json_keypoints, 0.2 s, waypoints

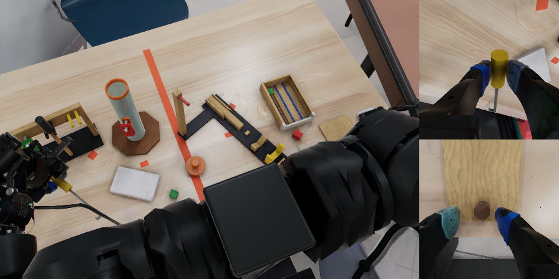R 119 -372 25, 36 0 -93, -1 -100 -1, 36. L 278 266 112, 15 -9 -99, 48 -86 15, 16. Camera -46 67 798, 39 -16 -91, -37 -93 0
{"right": {"points": [75.7, -372.3, 136.8, 119.2, -344.0, 25.0, 118.7, -399.9, 24.7]}, "left": {"points": [260.0, 276.6, 229.9, 286.3, 251.0, 114.2, 269.2, 281.8, 109.0]}}

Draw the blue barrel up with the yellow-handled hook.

{"right": {"points": [81.3, -364.2, 174.9, 128.2, -328.4, 65.6, 130.2, -392.8, 64.3]}, "left": {"points": [253.0, 254.1, 258.9, 289.2, 231.0, 146.4, 282.1, 249.2, 142.1]}}
